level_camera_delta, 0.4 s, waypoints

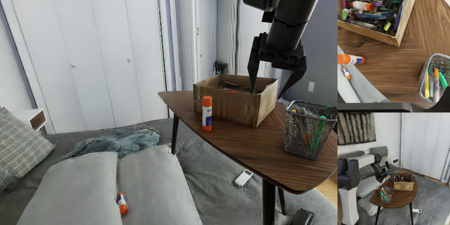R 207 147 440, 1 90 45, 92 16 -35, 53. Camera 304, -2 39 92, 100 6 0

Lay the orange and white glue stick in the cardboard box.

R429506545560494479499
